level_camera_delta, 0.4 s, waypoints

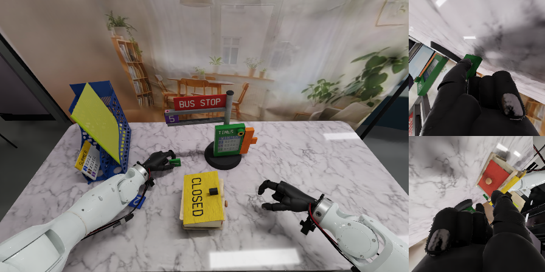R 194 579 250, -97 24 -3, -1 -17 -98, 37, tips 13 -114 201, 17 -162 199, -3 -121 122, 12 -123 89, 27 -118 103. L -137 675 464, 90 42 14, -17 4 98, 7, tips -3 132 209, -14 146 195, -22 118 121, -8 119 114, 8 117 107. Camera 704, 0 73 68, 100 0 0

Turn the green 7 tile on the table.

R500500500500500500504t500500500i500500500 L499477500496499518493t500500500i500500500m500500500
